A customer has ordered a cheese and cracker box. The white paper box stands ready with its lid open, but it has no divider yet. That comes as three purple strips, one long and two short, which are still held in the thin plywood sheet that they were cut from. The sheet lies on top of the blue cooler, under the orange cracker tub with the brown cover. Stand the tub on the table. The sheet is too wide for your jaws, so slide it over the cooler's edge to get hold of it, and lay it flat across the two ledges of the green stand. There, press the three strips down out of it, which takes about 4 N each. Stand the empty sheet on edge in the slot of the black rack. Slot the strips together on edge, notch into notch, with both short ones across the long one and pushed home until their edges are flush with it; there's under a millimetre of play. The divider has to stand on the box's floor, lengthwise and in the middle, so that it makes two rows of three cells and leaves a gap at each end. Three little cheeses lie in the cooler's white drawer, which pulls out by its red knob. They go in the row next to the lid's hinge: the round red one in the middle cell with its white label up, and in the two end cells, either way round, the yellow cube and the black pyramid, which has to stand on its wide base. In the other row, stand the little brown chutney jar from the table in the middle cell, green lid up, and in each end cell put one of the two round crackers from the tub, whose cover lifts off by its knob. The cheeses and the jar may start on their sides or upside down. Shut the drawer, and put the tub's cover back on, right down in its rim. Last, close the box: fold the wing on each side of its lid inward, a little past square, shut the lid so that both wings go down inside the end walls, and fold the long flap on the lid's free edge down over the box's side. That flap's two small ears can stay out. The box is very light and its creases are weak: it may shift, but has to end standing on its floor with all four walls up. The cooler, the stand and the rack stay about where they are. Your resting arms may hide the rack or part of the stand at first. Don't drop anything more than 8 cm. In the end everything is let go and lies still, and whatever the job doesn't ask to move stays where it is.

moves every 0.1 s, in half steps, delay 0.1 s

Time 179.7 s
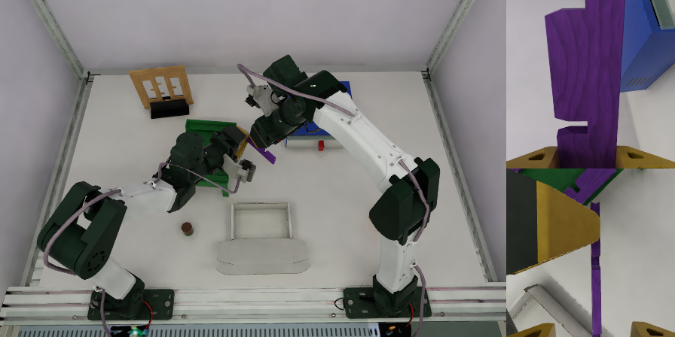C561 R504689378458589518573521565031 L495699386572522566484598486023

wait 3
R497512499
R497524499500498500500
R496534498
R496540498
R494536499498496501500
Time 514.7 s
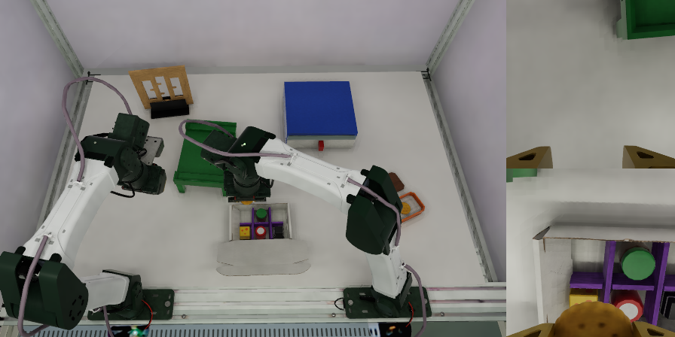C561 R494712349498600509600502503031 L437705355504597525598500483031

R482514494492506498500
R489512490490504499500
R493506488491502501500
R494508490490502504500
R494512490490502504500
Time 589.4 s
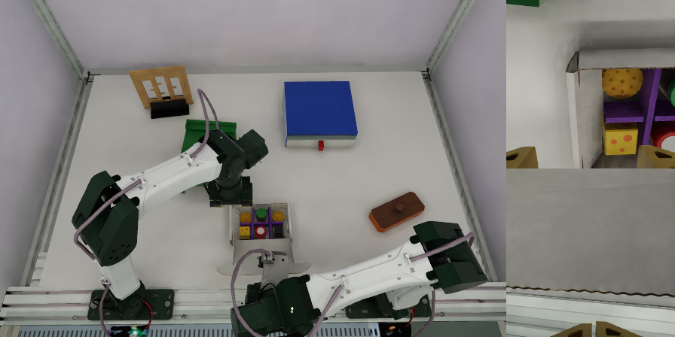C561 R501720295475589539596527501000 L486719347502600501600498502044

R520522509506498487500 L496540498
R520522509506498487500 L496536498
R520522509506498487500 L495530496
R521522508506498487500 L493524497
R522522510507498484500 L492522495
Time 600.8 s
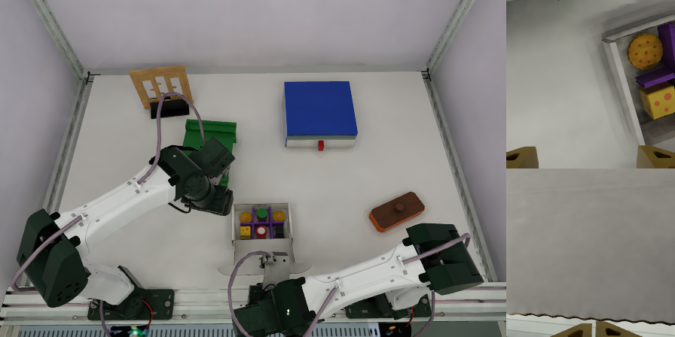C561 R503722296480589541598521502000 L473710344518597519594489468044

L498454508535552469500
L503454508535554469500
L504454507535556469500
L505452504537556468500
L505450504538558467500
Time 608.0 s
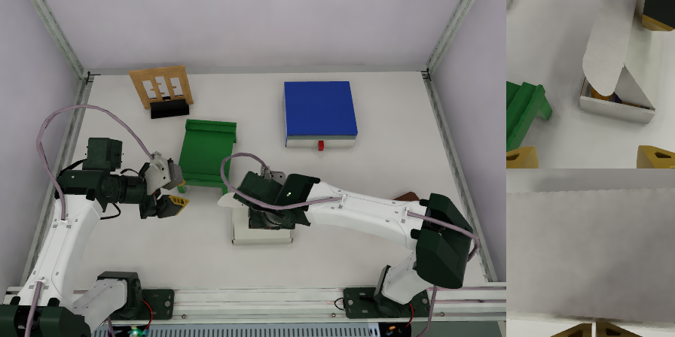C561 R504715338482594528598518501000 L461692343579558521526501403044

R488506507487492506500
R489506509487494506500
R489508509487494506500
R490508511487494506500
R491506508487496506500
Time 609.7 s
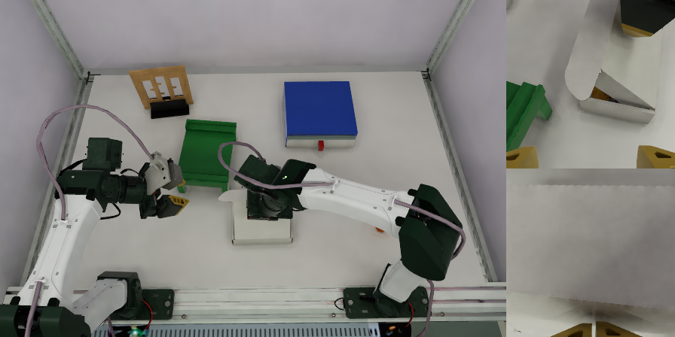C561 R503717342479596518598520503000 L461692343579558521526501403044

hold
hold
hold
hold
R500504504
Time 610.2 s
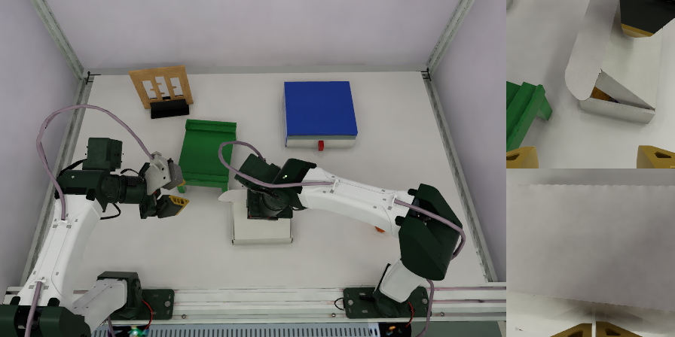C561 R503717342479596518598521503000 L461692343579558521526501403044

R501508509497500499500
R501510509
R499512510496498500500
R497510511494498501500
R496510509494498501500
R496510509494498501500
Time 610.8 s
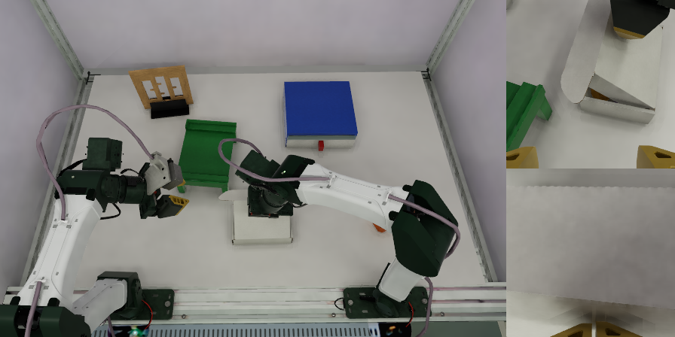C561 R503719344480597514598520502000 L461692343579558521526501403044

R495512508494496501500
R497510507494496501500
R497512507494496501500
R497512507494498501500
R496512505
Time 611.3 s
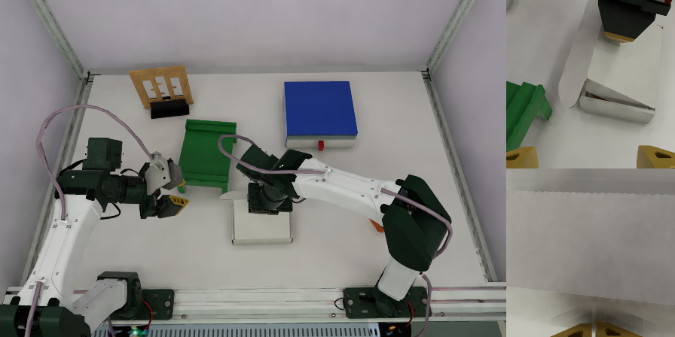C561 R503722346480597510598520503000 L461692343579558521526501403044

R494512506496498500500
R494514506495498503500
R494512506495498503500
R497514507495498503500
R494514506495496503500
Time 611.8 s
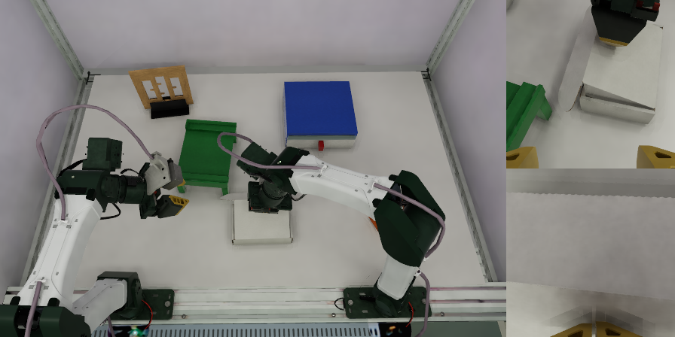C561 R504724347480598506598519502000 L461692343579558521526501403044

R492514505
R492514505
R490514506498498504500
R491514508
R493518507497498502500
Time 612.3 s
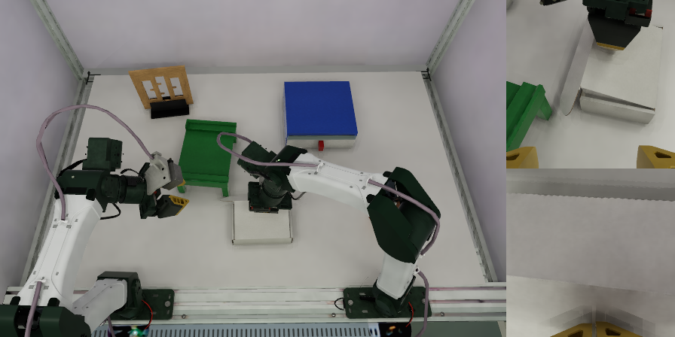C561 R504727347481598503598519503000 L461692343579558521526501403044

R493518507497498502500
R492514505
R492514505498498504500
R492514505
R492514505498498504500
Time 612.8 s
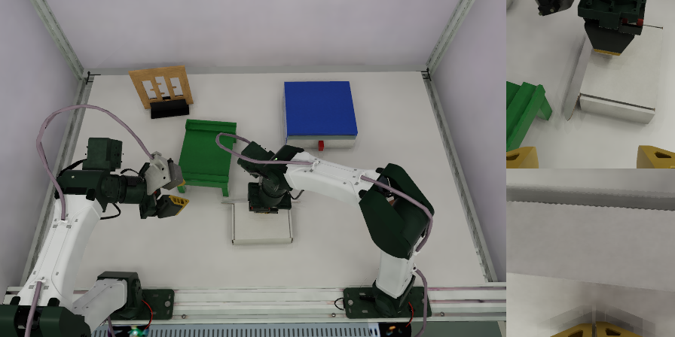C561 R503730348481598500598519503000 L461692343579558521526501403044

R493512504
R493510504
R495510503
R495510503
R495510503
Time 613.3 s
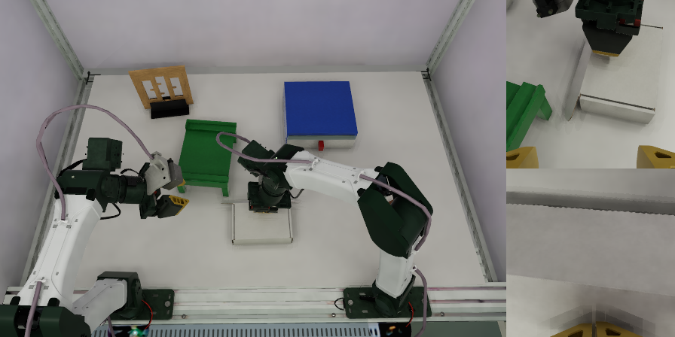C561 R503730348480598499598520504000 L461692343579558521526501403044

R495510503
R495510503
R500500500
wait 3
R501486502498500501500
R499472503497498502500
R500470514486494511500
R499472522474490519500
R507486519463486523500
R508496509456482525500
R503494498453478527500
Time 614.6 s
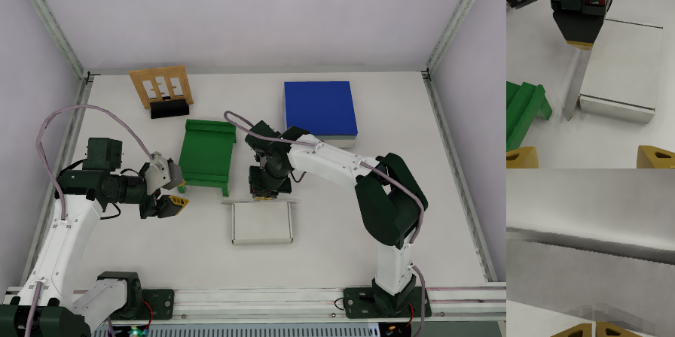C561 R502728358468594489595532503000 L461692343579558521526501403044

R498490497452476530500
R496490500457478529500
R498496501458480526500
R502506492467486518500
R502514485476490510500
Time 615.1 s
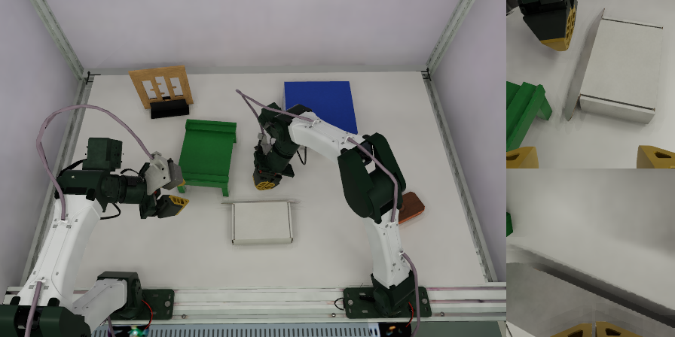C561 R501732366456584468588548504000 L461692343579558521526501403044

R503518467482494504500
R500520462485496502500
R501514464487498501500
R501518457488498500500
R500514455489498502500
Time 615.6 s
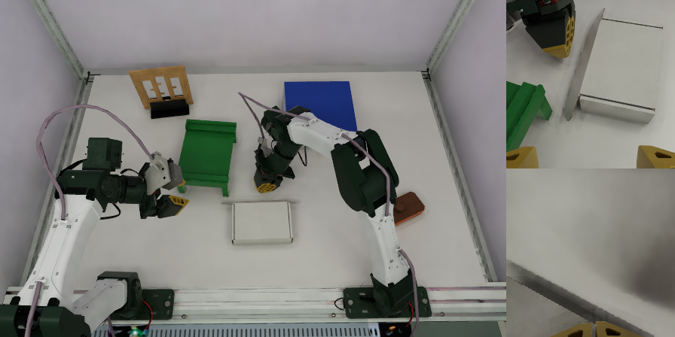C561 R502736365455582464587549504000 L461692343579558521526501403044

R500510455491498501500
R498498459491498501500
R493488462495498503500
R493486458
R497488453
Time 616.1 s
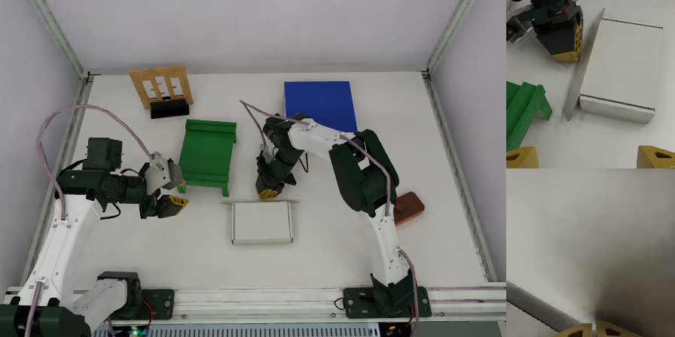C561 R503740362454580462586551503000 L461692343579558521526501403044

R497488450493498497500
R499486453493498497500
R501486460492500495500
R501488464492500495500
R502488466492500495500
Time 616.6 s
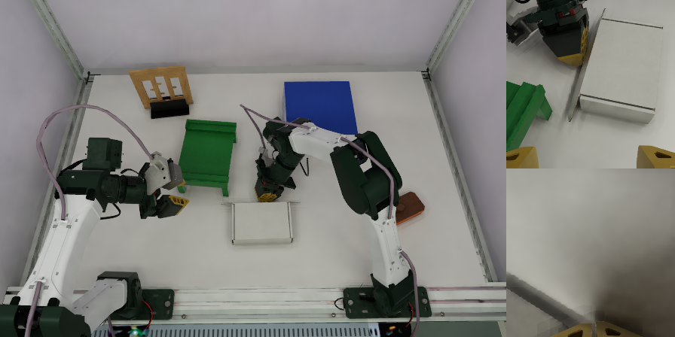C561 R502740360453580462585552504000 L461692343579558521526501403044

R502488466494500494500
R502486466494500494500
R502486466491500494500
R502486466491498494500
R502486466491498494500
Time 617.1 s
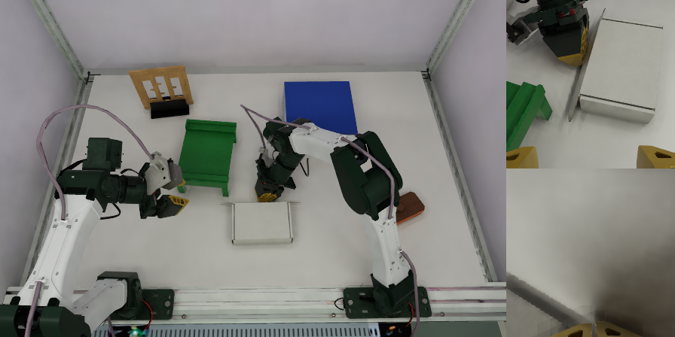C561 R502740360453580463585552504000 L461692343579558521526501403044

R502486466491498494500
R502486466491498494500
R502486466491498494500
R504488469492500495500
R507488477494502494500
R509488488
R506488494
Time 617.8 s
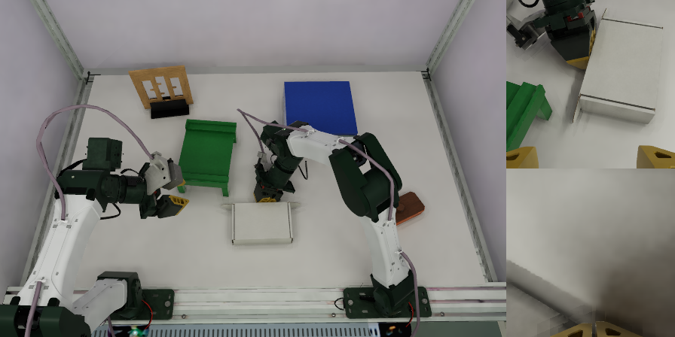C561 R502740356455580460586551503000 L461692343579558521526501403044

R506488494
R506488494
R506488494
R505490497
R503492498
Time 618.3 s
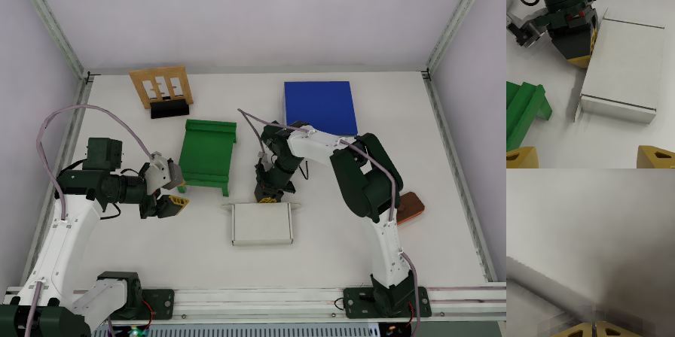C561 R502739356455580460586550502000 L461692343579558521526501403044

hold
hold
hold
R500482519
R499466536
R500420538501500502540
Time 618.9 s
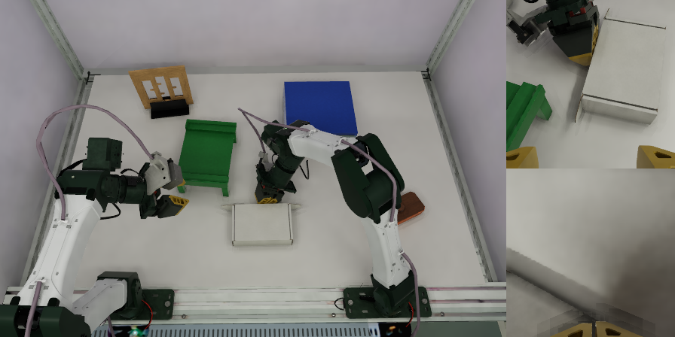C561 R502736356456580459587549502000 L461692343579558521526501403044

R501392532501498502540
R538386516503498498540
R567380510508498495531
R592402509521498489522
R597424513534496486508
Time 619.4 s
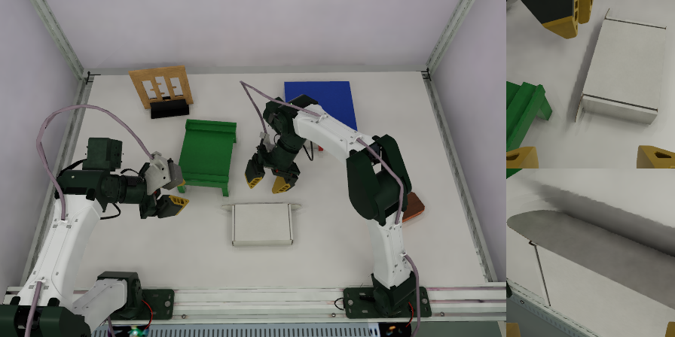C561 R507715359457582463588548504069 L461692343579558521526501403044

R577458511532496487500
R579480510533494482500
R585492516537494480500
R569498521532496483500
R572488528540496485500
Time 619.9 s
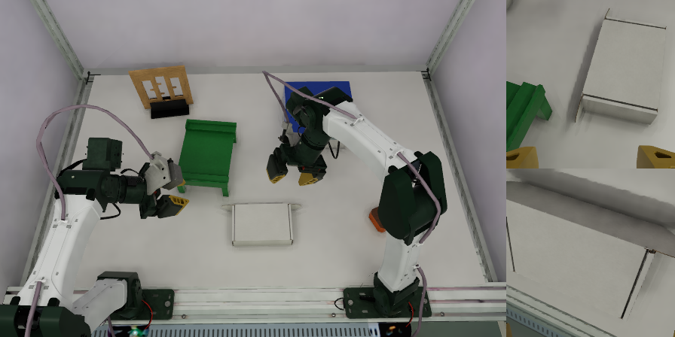C561 R522707356466591478592537514070 L461692343579558521526501403044

R575482534546494483500
R561490533539494487500
R566482539545494486500
R570482541549494484500
R558488540541496486500
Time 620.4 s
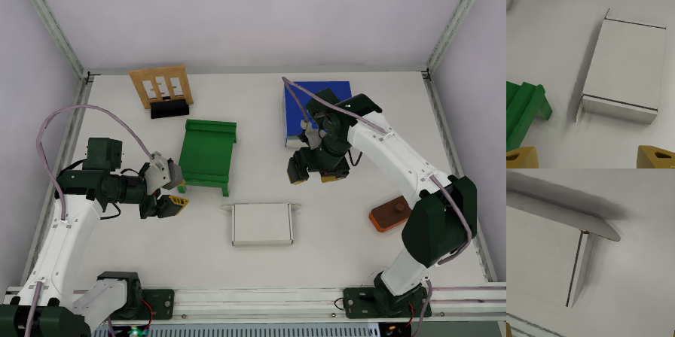C561 R534703355475597495594526523070 L461692343579558521526501403044

R560482543543496485500
R556482545543496485500
R560486543541496486500
R544486544534496491500
R536486546532496492500
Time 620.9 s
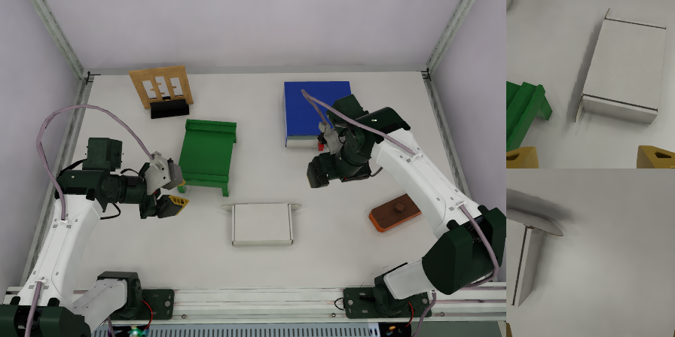C561 R545699354482598512595514528070 L461692343579558521526501403044

R530490545530496491500
R531490542530498491500
R529486543528498492500
R526486545527498495500
R523488545525500494500
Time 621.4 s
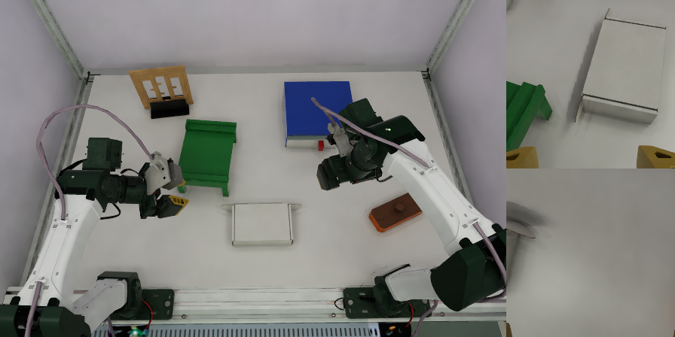C561 R550697355486597520595508531070 L461692343579558521526501403044

R522490543525500494500
R522488543525500494500
R519488542523500495500
R513488544521500496500
R507492542518500498500
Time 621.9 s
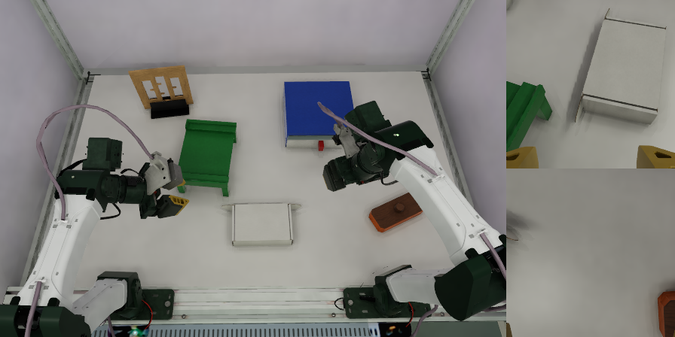C561 R553697355488596525595504531070 L461692343579558521526501403044

R506492543518500498500
R505494542516500499500
R505492542516500499500
R505492542516502499500
R505492542516502499500
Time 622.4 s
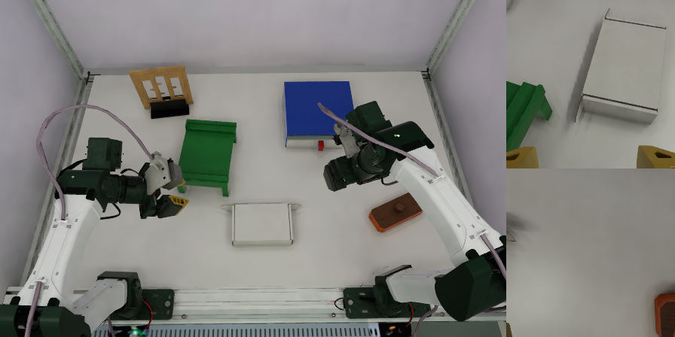C561 R553697355488596525595503532070 L461692343579558521526501403044

R505492542516502499500
R505492542516502499500
R505492542516502499500
R505492542516502499500
R503494536514500500500
R501496528510500501500
R497498518507500500500
R498500513
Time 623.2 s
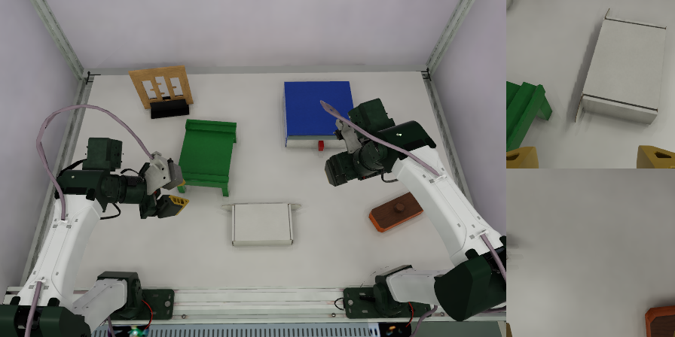C561 R554696359489594531595501531070 L461692343579558521526501403044

R497500511
R496500509
R496500509
R495500508
R495500508
R495500508
R495500508
R495500508
R497500507
R497502507
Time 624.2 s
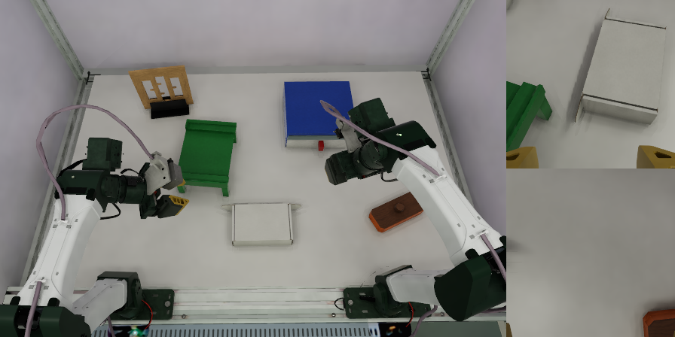C561 R554696360489594532595501531070 L461692343579558521526501403044

R498502504
R498502504
R498502501
hold
hold
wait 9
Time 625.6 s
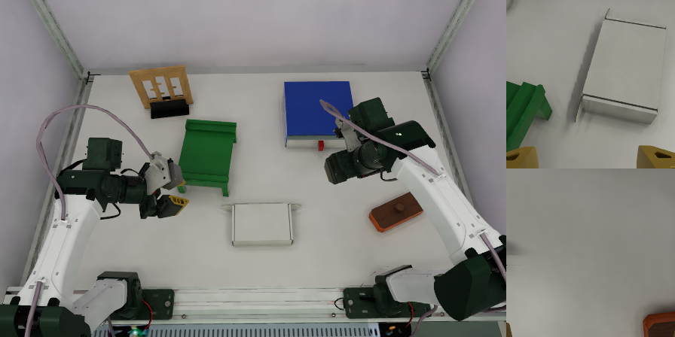C561 R553696360489594533595501531070 L461692343579558521526501403044

done
